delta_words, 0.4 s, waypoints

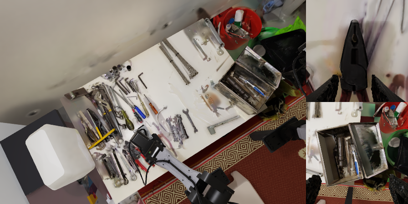R 527 724 268, -28 88 38, 80 0 60, 91. L -19 1015 -7, -11 98 15, 81 0 58, 44. Camera 1032, 0 98 19, 100 0 0

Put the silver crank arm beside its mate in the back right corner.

R left 82 down 70 near 62 tipnear 1 ccw 29 tipright 2 close 24 L right 3 up 66 near 3 tipaway 1 ccw 1 tipleft 1 close 1
